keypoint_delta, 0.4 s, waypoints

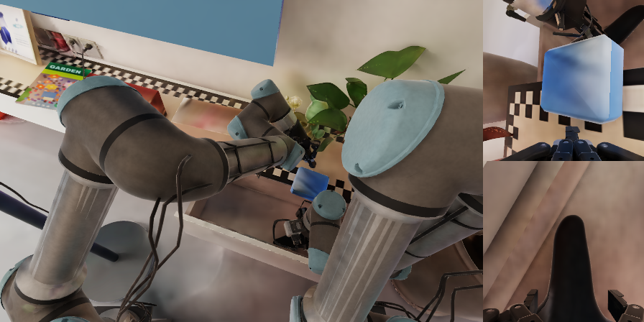R 222 886 227, 0 100 0, -18 0 98, 80. L 248 724 432, 59 72 -38, -69 69 23, 0. Camera 1018, 1 85 52, 100 -1 0

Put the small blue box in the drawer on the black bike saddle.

R500500500501500496500500505 L451417484516504542519498532
